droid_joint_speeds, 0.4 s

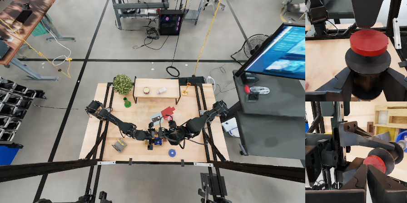R joints 33 102 103 -56 20 117, -188 -48 264, 2 63 -78, -1 -78 -63, 0. L joints -27 105 70 14 -26 -9, -190 -41 205, -1 -94 -34, -100 2 -1, 25. Camera -302 11 1037, 42 1 -91, 1 -100 0

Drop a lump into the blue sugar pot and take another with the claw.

[0.04, 0.02, 0.00, 0.01, 0.02, 0.04, 1.00, -0.04, 0.04, 0.02, 0.02, -0.03, -0.02, 0.86]
